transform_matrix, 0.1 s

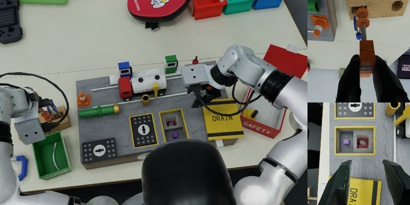R 292 -97 186, -2 50 -87, 100 4 0, 39. L 321 296 211, 46 5 -89, -14 99 -2, 13. Camera -55 55 849, 46 -7 -88, -14 -99 0
right matrix: -0.034 0.999 -0.021 0.292 0.864 0.040 0.501 -0.097 0.502 -0.001 -0.865 0.186; gripper: 0.039
left matrix: -0.878 -0.139 0.459 0.321 -0.132 0.990 0.048 0.296 -0.461 -0.018 -0.887 0.211; gripper: 0.013

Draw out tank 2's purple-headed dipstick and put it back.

right matrix: -0.034 0.999 -0.020 0.292 0.865 0.040 0.501 -0.097 0.501 0.000 -0.865 0.186; gripper: 0.040
left matrix: -0.877 -0.145 0.458 0.328 -0.130 0.989 0.065 0.322 -0.463 -0.002 -0.887 0.204; gripper: 0.000
